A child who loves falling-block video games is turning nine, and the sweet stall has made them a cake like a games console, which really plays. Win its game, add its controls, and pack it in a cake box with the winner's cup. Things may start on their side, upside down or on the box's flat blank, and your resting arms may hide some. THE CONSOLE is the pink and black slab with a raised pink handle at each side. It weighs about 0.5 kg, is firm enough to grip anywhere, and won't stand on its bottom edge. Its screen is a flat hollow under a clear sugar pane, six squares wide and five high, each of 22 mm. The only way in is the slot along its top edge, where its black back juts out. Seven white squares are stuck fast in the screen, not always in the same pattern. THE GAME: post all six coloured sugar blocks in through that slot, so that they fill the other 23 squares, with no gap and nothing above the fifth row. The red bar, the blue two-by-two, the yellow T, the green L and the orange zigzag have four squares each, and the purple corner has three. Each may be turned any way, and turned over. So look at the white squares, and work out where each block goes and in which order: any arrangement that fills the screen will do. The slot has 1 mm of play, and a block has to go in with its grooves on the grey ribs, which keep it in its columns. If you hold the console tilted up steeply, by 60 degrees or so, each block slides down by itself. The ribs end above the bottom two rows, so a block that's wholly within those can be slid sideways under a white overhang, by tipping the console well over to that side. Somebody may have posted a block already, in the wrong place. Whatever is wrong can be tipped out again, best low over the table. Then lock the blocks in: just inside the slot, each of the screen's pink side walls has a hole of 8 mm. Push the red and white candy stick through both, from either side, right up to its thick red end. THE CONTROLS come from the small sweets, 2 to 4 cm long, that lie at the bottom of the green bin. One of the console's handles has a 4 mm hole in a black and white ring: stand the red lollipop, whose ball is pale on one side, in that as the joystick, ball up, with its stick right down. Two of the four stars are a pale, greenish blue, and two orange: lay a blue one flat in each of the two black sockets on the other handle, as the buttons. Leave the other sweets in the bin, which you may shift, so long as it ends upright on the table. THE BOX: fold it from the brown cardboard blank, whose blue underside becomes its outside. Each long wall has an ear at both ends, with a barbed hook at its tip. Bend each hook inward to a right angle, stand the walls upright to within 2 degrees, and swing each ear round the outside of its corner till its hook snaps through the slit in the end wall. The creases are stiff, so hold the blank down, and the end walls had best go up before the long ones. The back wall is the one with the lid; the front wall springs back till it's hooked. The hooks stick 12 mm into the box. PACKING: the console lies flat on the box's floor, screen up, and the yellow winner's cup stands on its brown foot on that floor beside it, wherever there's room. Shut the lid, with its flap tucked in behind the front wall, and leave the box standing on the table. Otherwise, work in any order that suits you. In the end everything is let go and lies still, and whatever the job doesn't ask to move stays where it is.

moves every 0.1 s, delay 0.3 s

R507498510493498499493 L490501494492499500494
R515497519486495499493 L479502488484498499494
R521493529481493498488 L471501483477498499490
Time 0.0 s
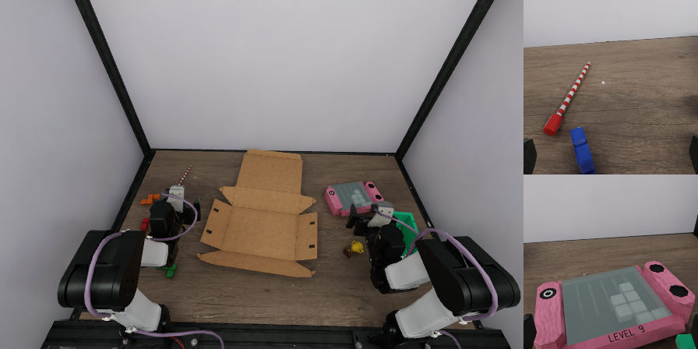C547 R587671372510512599599502490089 L435675383502528596600504497088

R521490535478490498492 L466496483475498499494
R516505533471486497489 L469503481471500499490
R514517530466485498494 L473514476467502498494
R514521527466485498492 L474519472465502497490
R514525526465485498495 L475515470465503497494
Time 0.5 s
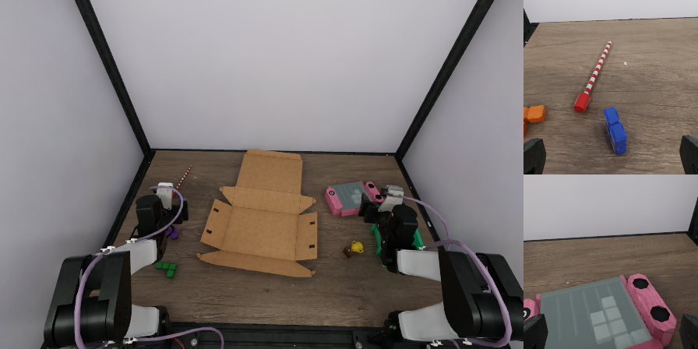C547 R596665381508524597600501491074 L425673379497543590600503502076

R514526523466485498493 L475512470466503497490
R516523522467485498500 L475513469466503497494
R516521521469485499494 L476514468465502496490
R516521519470486499500 L477512467467502496494
R510518508476489500500 L485507473475503497500
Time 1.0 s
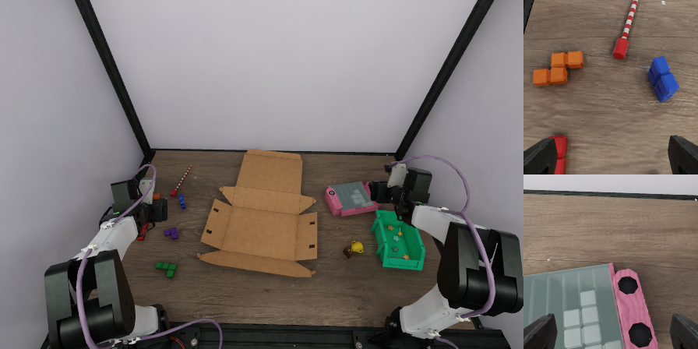C547 R605668395497556583600498504063 L412674373495573569600503505062

R503523497483491500500 L485506473477502498494
R498525490488494501500 L485505475478502498494
R498524493493495501500 L482503479479501499500
R500518498496496501500 L485502483484501499500
R500510499498497501500 L492505484488501500500
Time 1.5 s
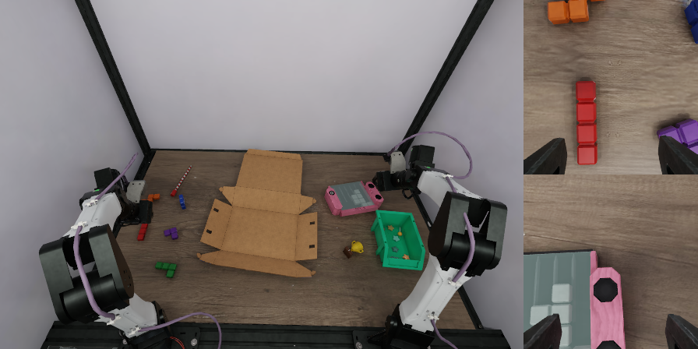C547 R611675403490576564599500516059 L403678365498591542600501504051

R500503500 L496507487492501500500
L496507491494501500500
L495508494495501500500
L495509494496501500500
L494509494496500500500
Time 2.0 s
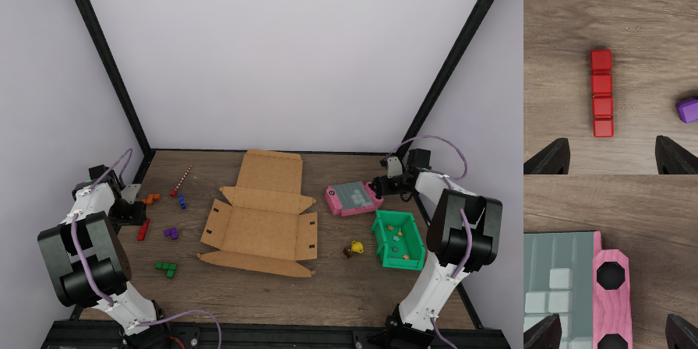C547 R610680402488579560598501518059 L400680361498596528600501504049

L494509494496500500500
L495508494497500500500
L496507495
L497504496
R501498501 L497503496
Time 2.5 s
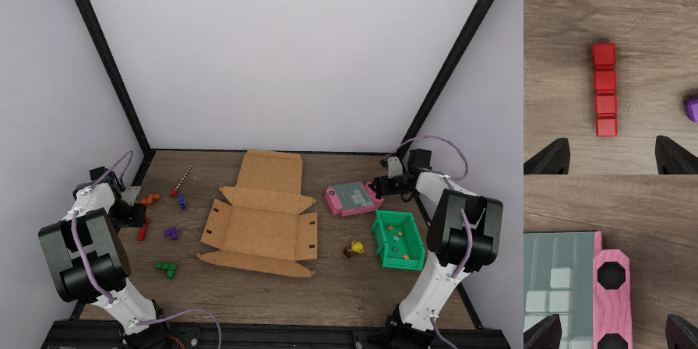C547 R610680402487579560598502519059 L399682361499597525600500504049

R501497501 L497503496
R501497501 L497503496
R501497502 L497503496
R501497502 L497503496
R501497502 L497503497
R501497502 L498502498
R501497502
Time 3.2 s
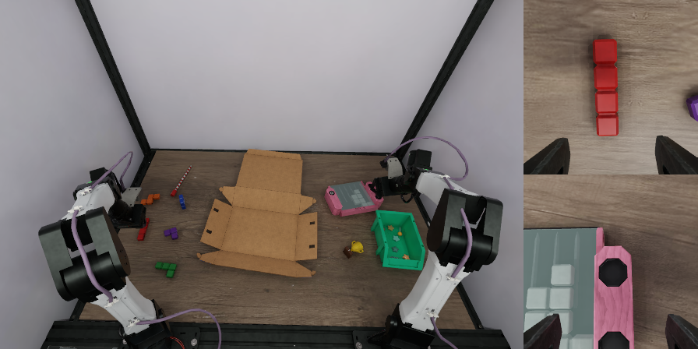C547 R610681402486580559598502520059 L398683360499597524600500504049

R501497502
R501497502
R501497502
R501498501
hold
hold
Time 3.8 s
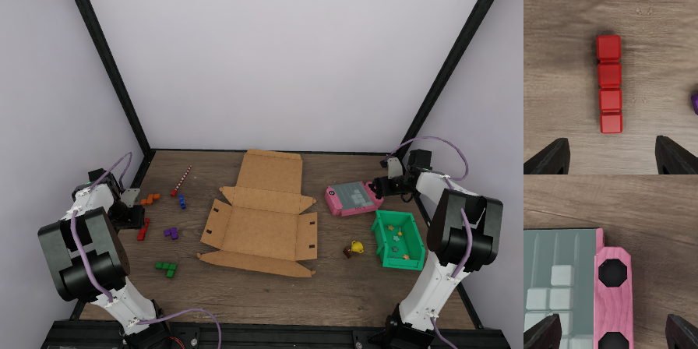C547 R610681402486580559598502520059 L398683360498597524600501504049

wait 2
R500509501
R500517501
R500522502
R499524500
R499524498
R499521498
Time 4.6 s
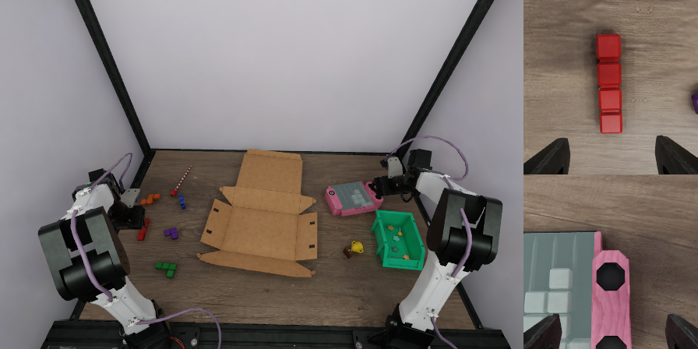C547 R611681403487579560598502520059 L398684360499597524600501504049

R499519498
R498518498
R498518497
R498518497
R498517497
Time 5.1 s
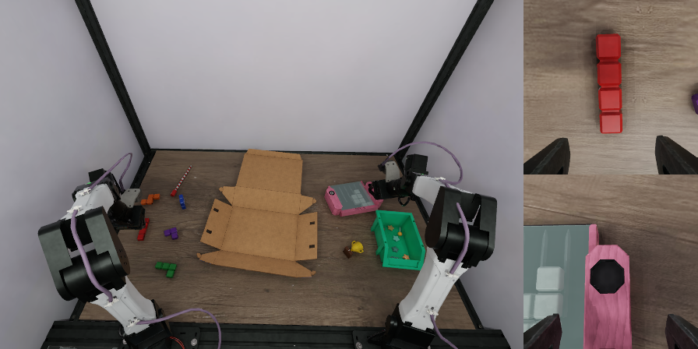C547 R611687403487579560598502520059 L398684360499597524600501504049

R498514497
R498512496
R498509496
R498509496
R498509495
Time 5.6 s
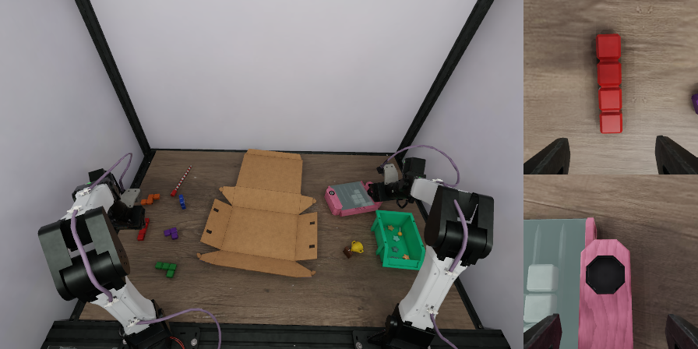C547 R611690404487579560598502520059 L398684360499597524600501504049

R498509495
R497509495
R497510495
R498510495
R498509495
R497509495
R498509495
R498509495
R498509495
R497509495
R498509495
R498508496
R498506497
R498506497
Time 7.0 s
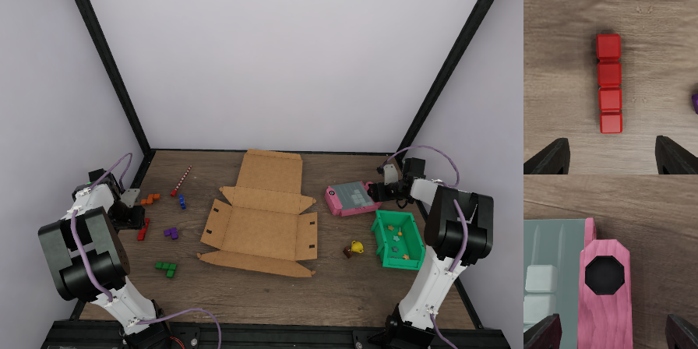C547 R611690403487579560598501520059 L398684360499597524600501504049

R498506497
R498506497
R498506497
R498505498
R499503499
R499503499
R498504499
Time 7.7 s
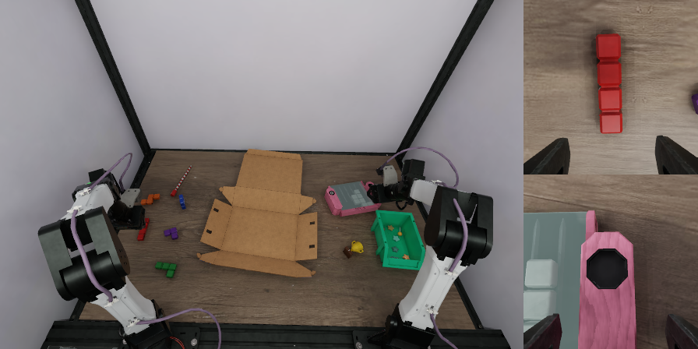C547 R611691403487579560598502520059 L398684360499597524600501504049

R498504499
R499504499
R499503499
R499504498
R498504498
R498504499
R499504498
R499504498
R498504499
R498504498
R498504498
R499503499
R498503499
R499503499
R499503498
R498503499
R498503499
R498504498
R499504498
R498504498
R498503499
R498505499500500500483
R499507498500500500483
R498507498500500500460
R498506498499500500460
R499505499499500500467
R501505499499501499471
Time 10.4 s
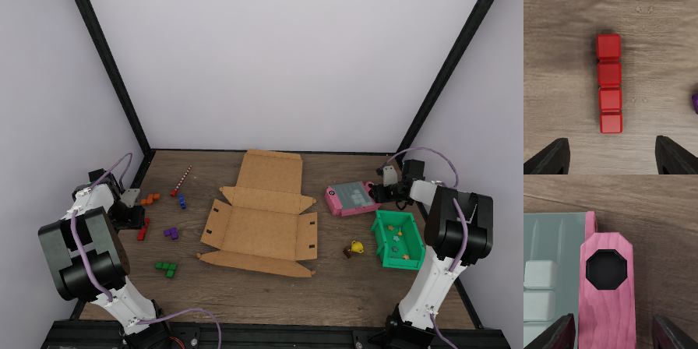C547 R611691403487579560598502520038 L398684360499597524600501504049

R501505499499501499471
R501505499499500499471
R501491499
R501477499
R501460499
R500444499
R500434501
R499424504505501500490
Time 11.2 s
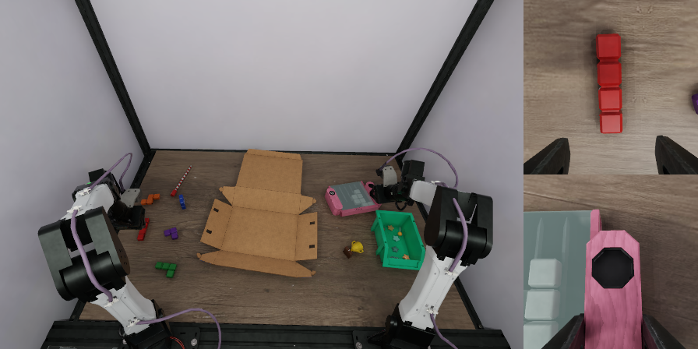C547 R610691403486579559598502520030 L398684360499597524600501504049

R498427508509500500490
R498434510511500500490
R497444510512500500490
R498453510511500500490
R498454511511500500490
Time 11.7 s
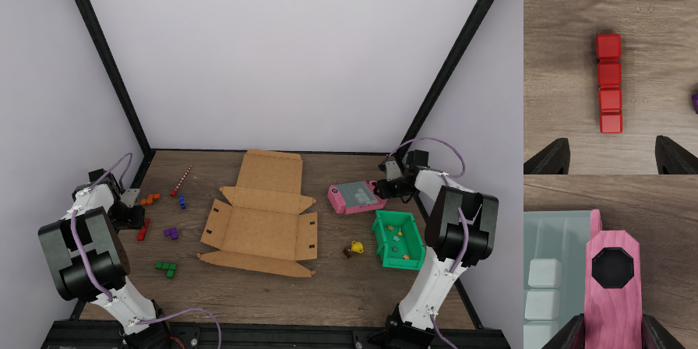C547 R611684400487585551598503520030 L398684360499597524600501504049

R498454512512500500490
R498453513513500500490
R498452514513500500490
R498452514513500500490
R498452514513500500490
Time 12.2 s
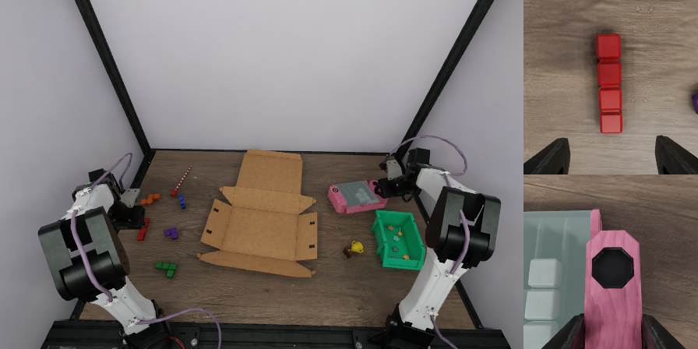C547 R611683399487586550598504519030 L398684360499597524600501504049

R498452514513500500490
R498452514513500500490
R498454514513500500490
R498461512511500500490
R497475508508500501490
R496491505504499502490
R496498504502499503490
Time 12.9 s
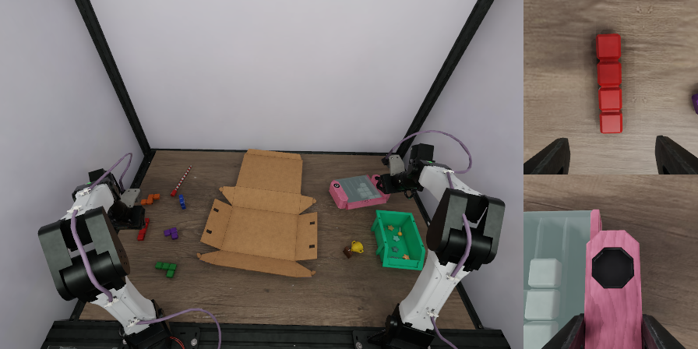C547 R611676401488583555598501520030 L398684360499597524600501504049

R496499504502499503490
R496499504502499503490
R496499504502499503490
R496499504502499503490
R496499504502499503490
R496499504502500503490
R497499503
R499499503
R499500503
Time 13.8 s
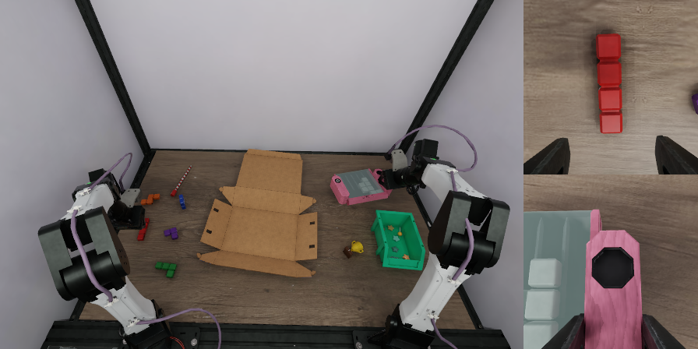C547 R611672402488581558598500520030 L398684360499597524600501504049

R499500503
R500500503
R484500500501495500490
R469501497501489500490
R470501497501489500490
R461502493501485500490
R455503488501483501490
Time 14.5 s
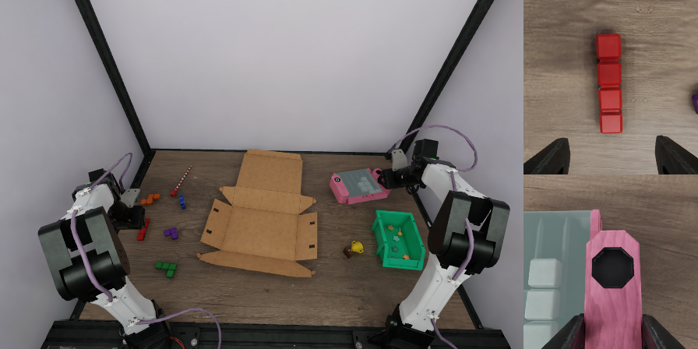C547 R610671402487580558598501520030 L398684360499597524600501504049

R458504486500483500490
R454504485500481500490
R452505485500480500490
R456507483499482500490
R454508481498481500490
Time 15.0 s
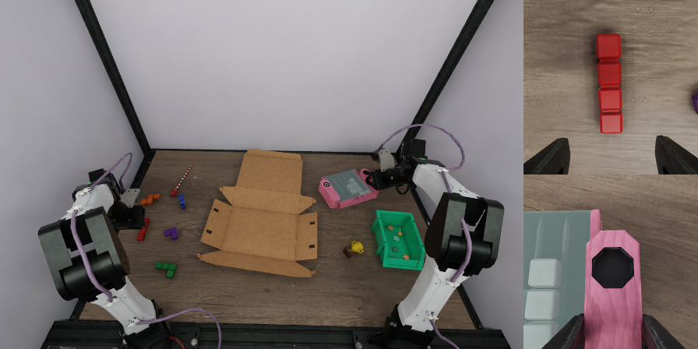C547 R597671402477579557594502535030 L398684360499597524600501504049

R452508480497481500490
R457509480497482500490
R454510478497481500490
R453510477496480501490
R458510477496482500490
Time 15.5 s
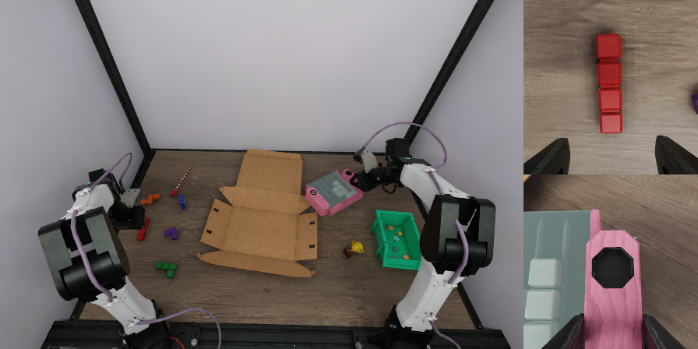C547 R582670400467578553585500553030 L398684360499597524600501504049

R455510476496481500490
R453510476496480500490
R458509478496482500490
R455509478495481501490
R454509479495480501490
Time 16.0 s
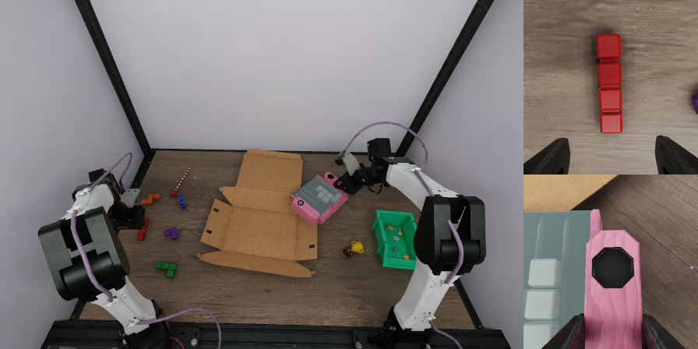C547 R566671397457578545572500569030 L398684360499597524600501504049

R459509482496482501490
R456512483495481501490
R455518481494480500490
R459521482492482499490
R457521480492481499490
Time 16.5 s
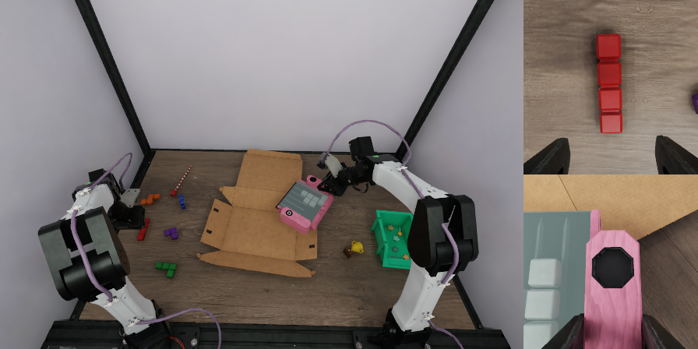C547 R550668393448577537557498582030 L398684360499597524600501504049

R455519478492480499490
R461518479493482499490
R458521478492481499490
R460524477492481499490
R465525479491483499490
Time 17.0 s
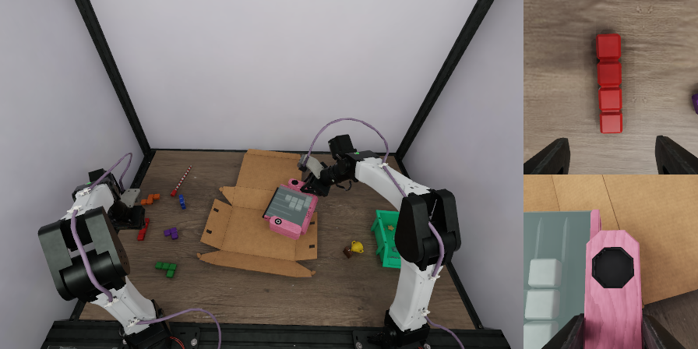C547 R534669391442577526539497592030 L398684360499597524600501504049

R473532480491486499490
R483535480491489498490
R489537482492492498490
R492535485492493498490
R495534486492495499490
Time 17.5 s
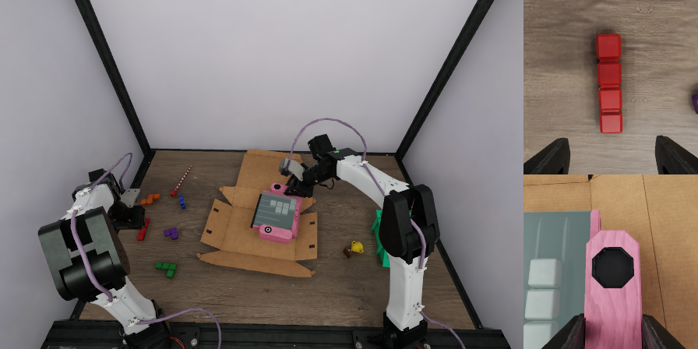C547 R521671388438577516522497598030 L398684360499597524600501504049

R496536485492495499490
R497536484492496499490
R497537483491496498490
R498539482491496498490
R498539482491496498490
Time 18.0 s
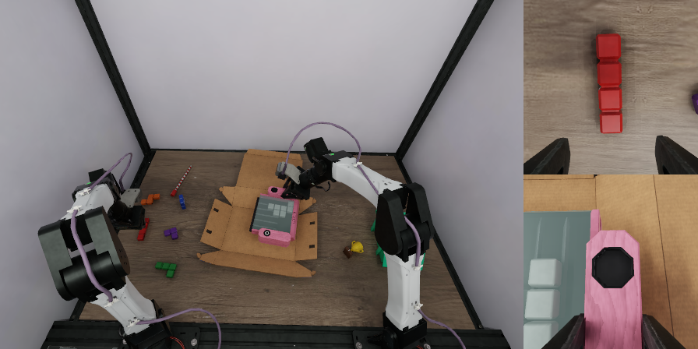C547 R519674389438577515519497598030 L398684360499597524600501504049

R499537482491496498490
R499534482490496498490
R499531482490497498490
R499529482490497498490
R499528482491497498490
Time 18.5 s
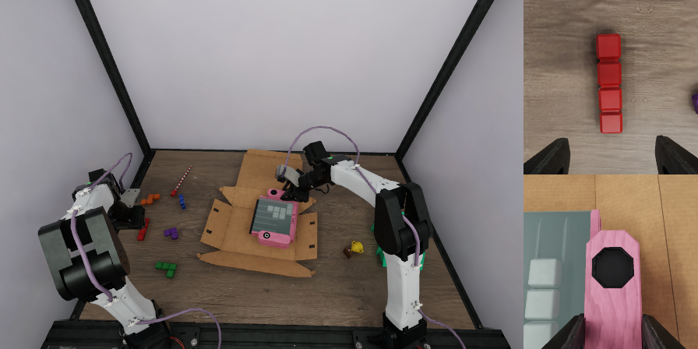C547 R519678389438577515519496598030 L398684360499597524600501504049

R499528482491497498490
R499528482490497498490
R499528481490497498490
R500529481490497498490
R499529481490497498490
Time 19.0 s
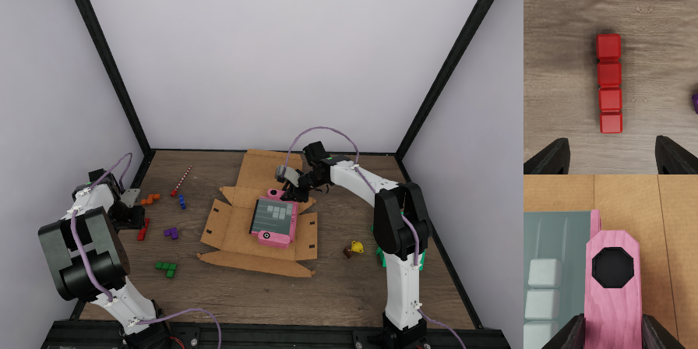C547 R518678389438577515518496598030 L398684360499597524600501504049

R499529481490497498490
R500529481490497498490
R500529480490497498490
R500529480490497498490
R500529480490497498490
R499528480490497498490
R499527481490497498490
R500525482490497498490
R500521485492497498490
R500519485492497498490
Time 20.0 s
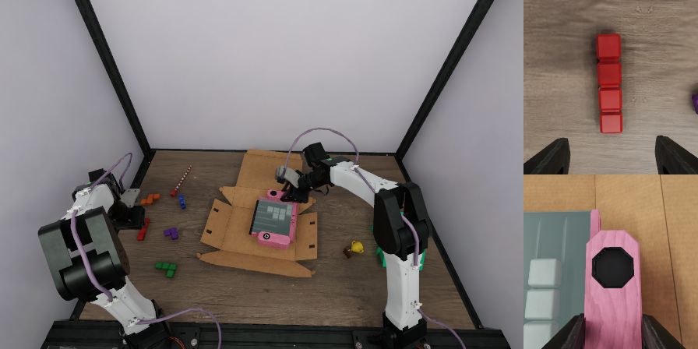C547 R518679388438577514518497598030 L398684360499597524600501504049

R500519486492497498490
R501518486492498498490
R501518486492498498490
R500517486492498499490
R501517486492498499490
R500517486493498499490
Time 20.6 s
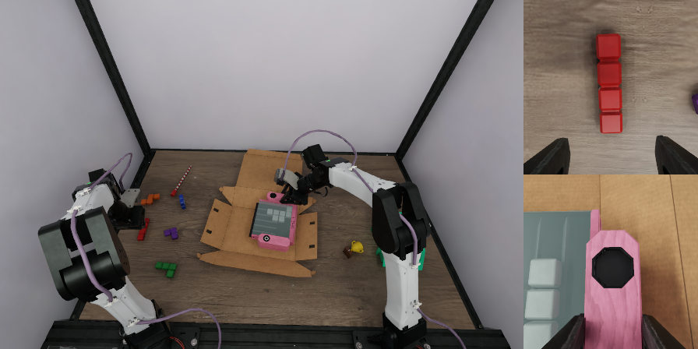C547 R518681388438577513518498598030 L398684360499597524600501504049

R501517486493498498490
R501517486493498498490
R501517486493498498490
R501517486493498498490
R501517486493498498490
R501516486493498498490
R501514488493498499490
R501510492495499499490
R501504495497499500490
R501502497
R501502497
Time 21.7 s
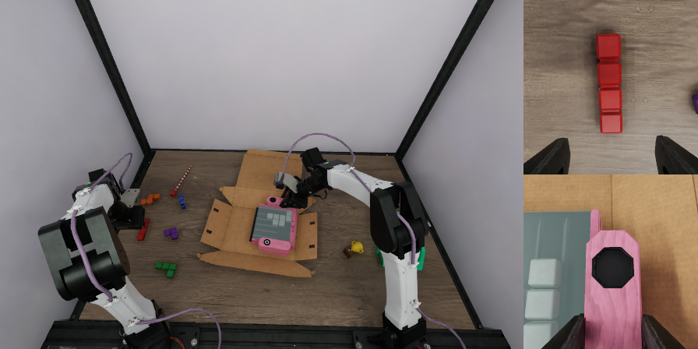C547 R518684385439579509516502599030 L398684360499597524600501504049

R500507496
R500512496
R500516496
R499516497
R498513499
R498511500
R498510500
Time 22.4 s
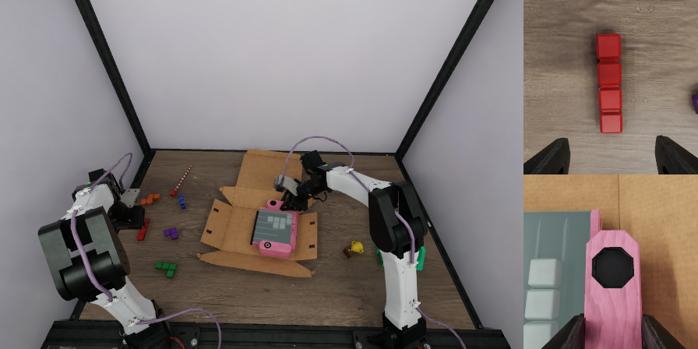C547 R518687384439579507516504599030 L398684360499597524600501504049

R498511500500499501490
R498510500
R499508500
R500508500
R500508500
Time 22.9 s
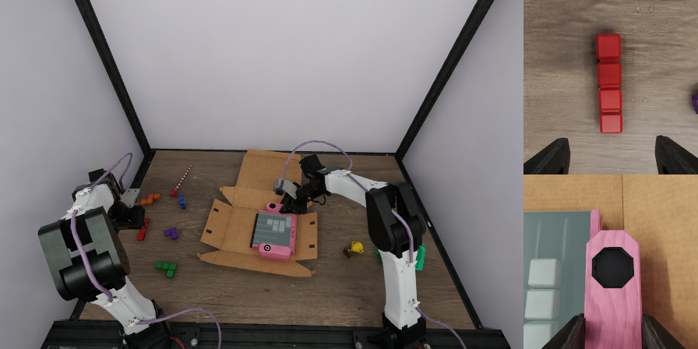C547 R518690383438579506515504599030 L398684360499597524600501504049

R500508500
R500508500
R501508500
R501508500
R501508500
R501508500
R501508500
R501508500
R501508500
R502507500
R502508500
R502507500
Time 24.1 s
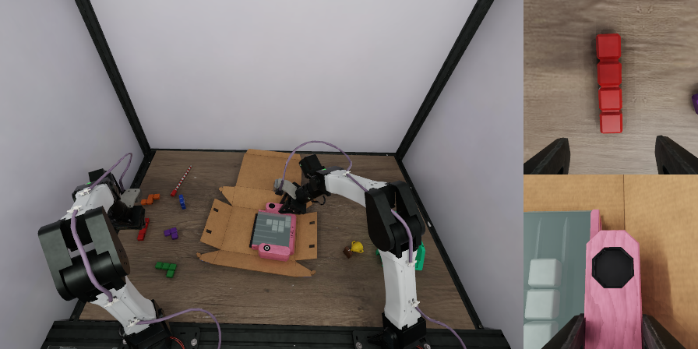C547 R517690383437578506515504599030 L398684360499597524600501504049

R502508500500500499527
R502507500500500499527
R502507500500500499526
R506505500500501496500
R507502500501502495500
R508502501501502495500
R508503501501502495500
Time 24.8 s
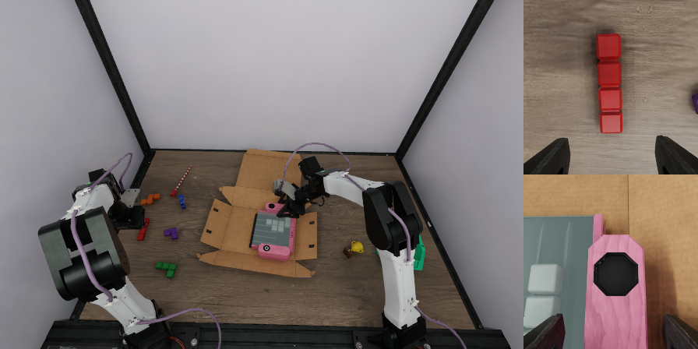C547 R516692383435575504513505599055 L398684360499597524600501504049

R516493501501502494500
R525485501501503494500
R535471499501503493500
R542456498503503493500
R543448499504502494500
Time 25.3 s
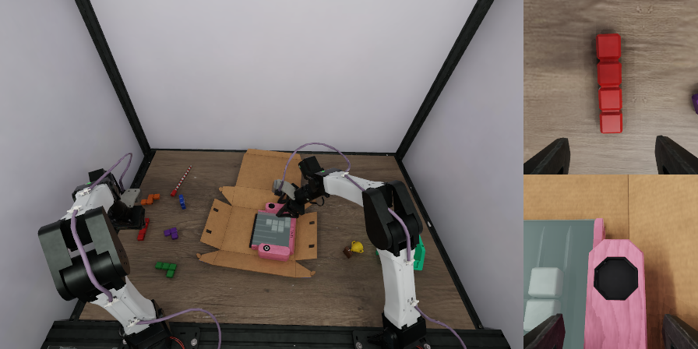C547 R515692383434575504513506599055 L398684360499597524600501504049

R538445499506501495500
R526458499505500495500
R518472498504500494500
R513481497503500494500
R512483499504501494500
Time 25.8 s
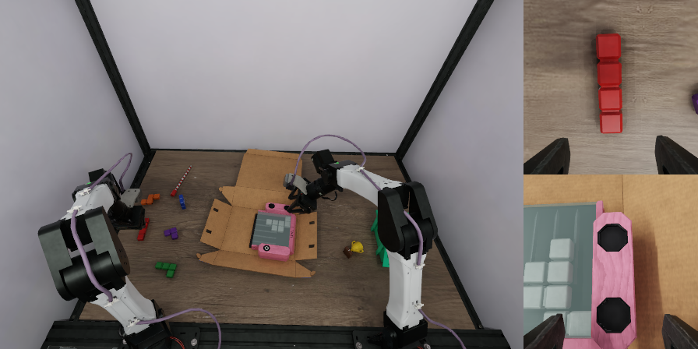C547 R525682383435576505515507599055 L398684360499597524600501504049

R511482501505501495500
R511482502505501495500
R511482502505501495500
R511482502505501495500
R511482502505501495500
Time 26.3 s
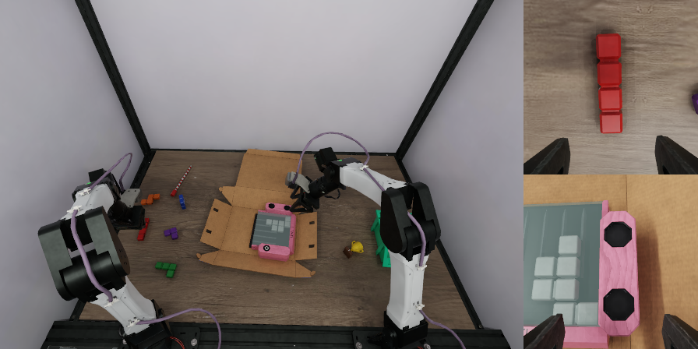C547 R526681382435576503514508599055 L398684360499597524600501504049

R511482502505501495500
R511483503505501495500
R510486504505501496500
R508494504503502496500
R507502502501502496500
R506505502500502496500
R505505502500501497500
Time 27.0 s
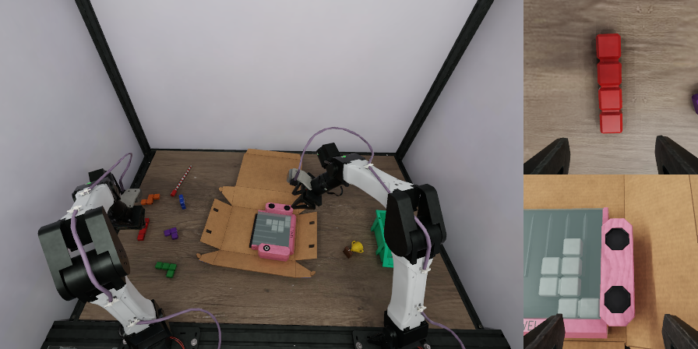C547 R527675382436576506514504599055 L398684360499597524600501504049

R505504502500501497500
R504504502
R504504502
R504504503
R504504503
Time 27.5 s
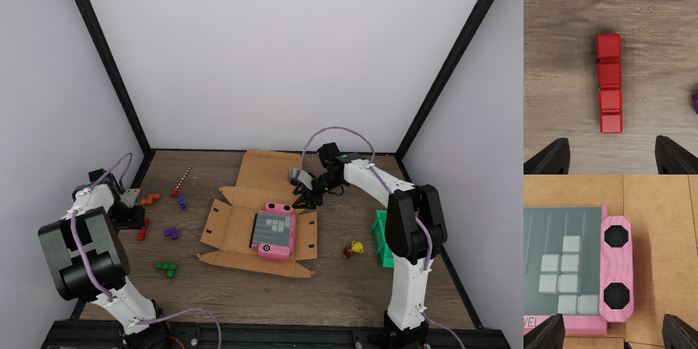C547 R528675381437577506514503599055 L398684360499597524600501504049

R504504503
R504504503
R504504503
R503504503
R503503502
R502502502
R502502501
R501502501
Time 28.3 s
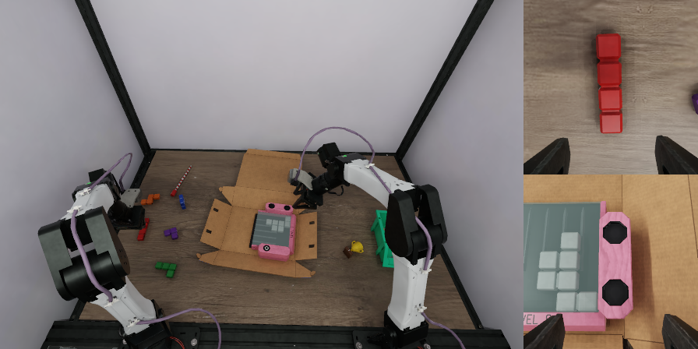C547 R528676382438578507514503599055 L398684360499597524600501504049

R501502501 L501510503
R501502501 L501520505
R501502501 L501527507499499500500
R501502501 L501530507
R501502501 L500526508
R501502501 L499520509
R501502501 L500514508
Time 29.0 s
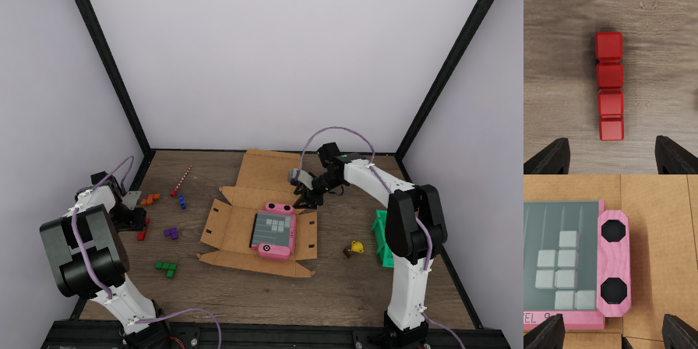C547 R529676382438578507515502599055 L398688360499598522600500504049

R500502501 L500512507
R500502500 L501512506
R500502500 L502514505
R500503500 L502515505
R500503499 L502515504
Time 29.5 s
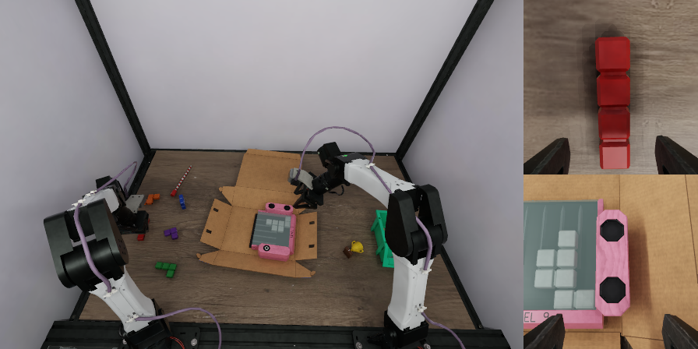C547 R529676382438578507515502599055 L397694361499597522600500505049

R500503500 L502511504
R500503500 L502508503
R500503500 L502505502
R500503499 L502505502
R500503499 L503505501
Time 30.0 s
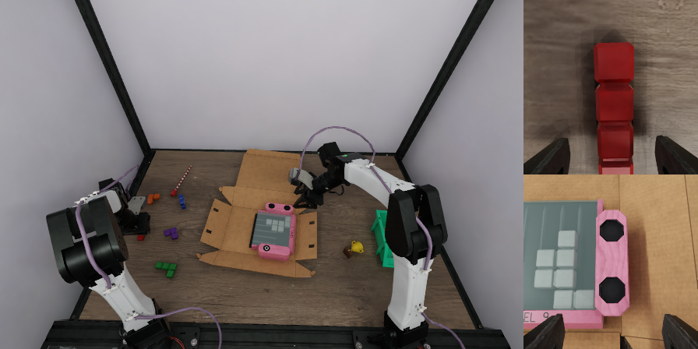C547 R529676382438578508515502599055 L397697362499597523600500505049

R500503499 L503505501
R500503500 L503505500
R500503500 L503505500
R500503499 L503505500
R500503499 L503505501
R500503500 L503505501
R500503499 L502504501
R500503499 L501504500
R500503499 L501504500
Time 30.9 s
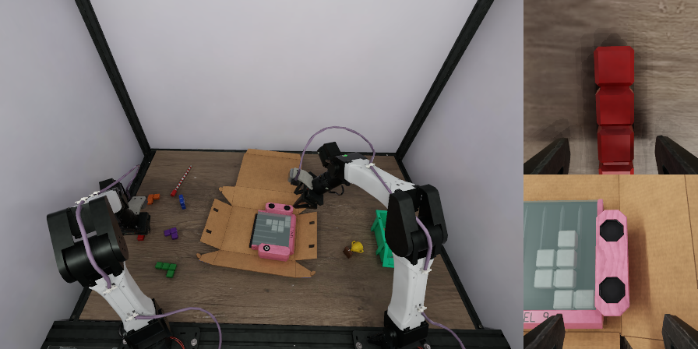C547 R529676382438578508515502599055 L397698363499597523600500505049

R500503500 L501504500
R500503500 L501504500
R500503499 L501504500
R500503499 L501503500
R500503499 L501502500
R500503500
R500503500
R500503500
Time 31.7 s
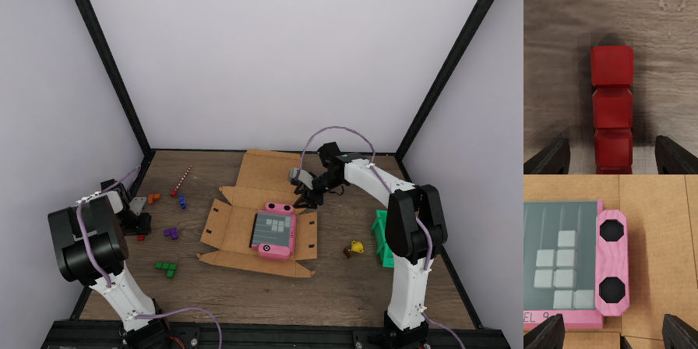C547 R529676382438578508515502599055 L397699363498597523600501505049

R500503499
R500503500
R500503500
R500503500
R500502499 L500499500501499500495
R500502500 L500499500501499500495
R500503500 L500499500500499500490
R500503499 L500498501501500500490
R500503499 L499497502501500500490
R500502500 L499497502501500500490
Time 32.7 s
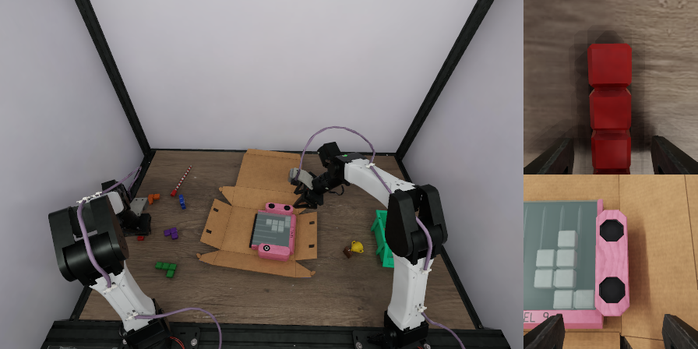C547 R529676382438578508515502599055 L398699362498597522600500505043

R500502500 L500497502501500500490
R500503500 L500497502501500500490
R500503499 L500497502501500500490
R500503500 L499497502501500500490
R500503500 L499497502501500500490
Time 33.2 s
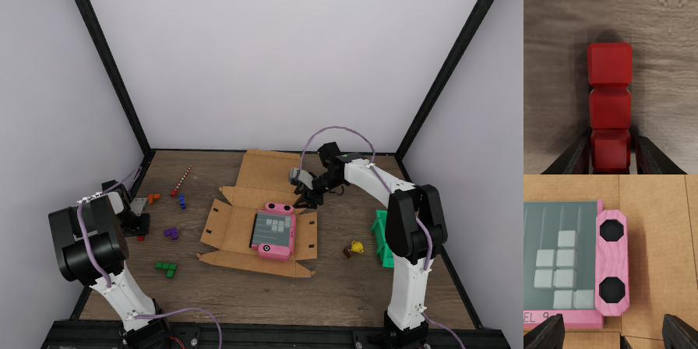C547 R529676382438578508515502599055 L398699362498597522600500506025

R500502500 L499497502501500500495
R500503499 L499497502501500500495
R500502499 L500482502501501500495
R500502499 L501468502501501500505
R500503500 L513458505501509500500
